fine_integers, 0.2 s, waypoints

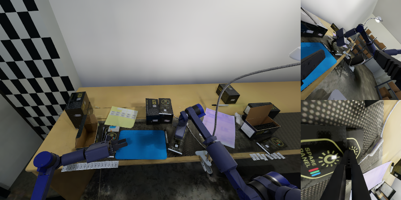R 715 -206 39, 42 -17 -89, 82 -34 45, 0. L 506 123 205, 34 -94 0, -67 -24 70, 82. Base. Camera 170 0 744, 77 0 -64, 1 -100 1
71505,-20620,3928,22678,15202,3720,0,50634,12318,20498,15993,-3638,8884,8200,0,0,0

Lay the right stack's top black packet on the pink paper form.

71013,-20451,4028,22681,15198,3708,8,50634,12331,20494,15994,-3642,8891,8200,-25,-17,-2
